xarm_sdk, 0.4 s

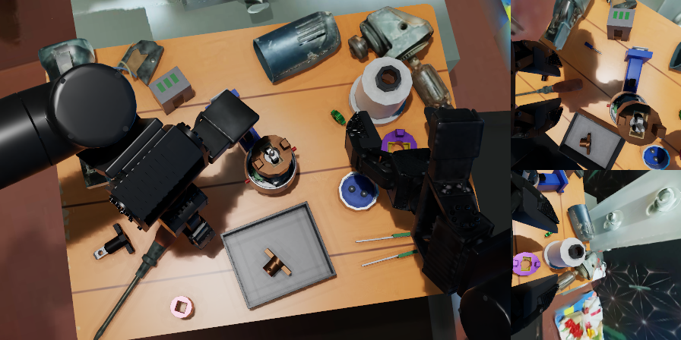R 466 -134 94, 78 17 -60, 15 -98 -9, 77. L 311 140 69, -4 3 -100, -61 -79 0, 43. Camera 192 28 1016, 19 1 -98, 7 -100 0
right.set_servo_cartesian([465.6, -134.2, 94.1, -171.6, -52.7, 2.1])
right.set_gripper_position(790)
left.set_servo_cartesian([311.0, 140.3, 68.9, -179.9, 3.0, -37.9])
left.set_gripper_position(443)

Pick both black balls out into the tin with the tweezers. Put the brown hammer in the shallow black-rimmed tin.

right.set_servo_cartesian([440.1, -146.2, 100.6, -162.7, -39.8, -15.3])
left.set_servo_cartesian([326.5, 122.4, 95.8, -179.9, -11.0, -47.9])
left.set_gripper_position(499)
